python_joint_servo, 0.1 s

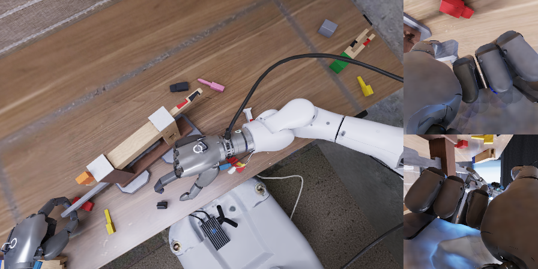R joints -19 -40 -63 -74 -33 52 -19, 418 65 134, -30 79 -53, -74 -54 -40, 44, tips -25 -137 238, -22 -186 238, -4 -138 138, 19 -142 130, 32 -145 124. L joints 69 64 8 -96 9 -13 -6, 522 301 95, 12 -51 -85, 98 20 3, 9, tips -43 156 224, -42 172 225, -18 138 131, 4 142 127, 22 145 123. Camera 386 2 768, 18 -11 -98, -54 -84 0
right.servo_j([-0.338, -0.695, -1.099, -1.299, -0.583, 0.911, -0.340])
right.gripper.move(0.044)
right.move_thumb(-0.025, -0.137, 0.238)
right.move_index(-0.022, -0.186, 0.238)
right.move_middle(-0.004, -0.138, 0.138)
right.move_ring(0.019, -0.142, 0.130)
right.move_little(0.032, -0.145, 0.124)
left.servo_j([1.210, 1.117, 0.132, -1.673, 0.163, -0.229, -0.110])
left.gripper.move(0.009)
left.move_thumb(-0.043, 0.156, 0.224)
left.move_index(-0.042, 0.172, 0.225)
left.move_middle(-0.018, 0.138, 0.131)
left.move_ring(0.004, 0.142, 0.127)
left.move_little(0.022, 0.145, 0.123)

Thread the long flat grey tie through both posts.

right.gripper.move(0.046)
right.move_index(-0.022, -0.186, 0.237)
left.servo_j([1.211, 1.110, 0.136, -1.693, 0.162, -0.202, -0.112])
left.gripper.move(0.000)
